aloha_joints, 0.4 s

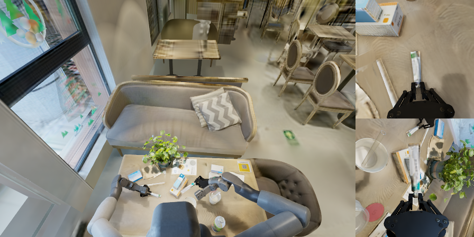R joints 99 71 -120 -120 3 1 30, 384 -129 251, 33 56 -76, 63 47 62, 12. L joints -40 40 62 -48 -8 -37 -66, 410 216 18, -8 -69 -72, -92 33 -21, 11. Camera -54 9 1356, 69 -2 -73, -4 -100 0
[-0.697, 0.705, 1.078, -0.841, -0.140, -0.643, -1.149, 0.15, 1.724, 1.242, -2.087, -2.102, 0.053, 0.014, 0.517, 0.17]

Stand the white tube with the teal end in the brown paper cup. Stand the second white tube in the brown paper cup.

[-0.697, 0.705, 1.078, -0.841, -0.140, -0.643, -1.149, 0.04, 1.780, 1.223, -2.096, -2.125, -0.489, -0.417, 0.369, 0.07]
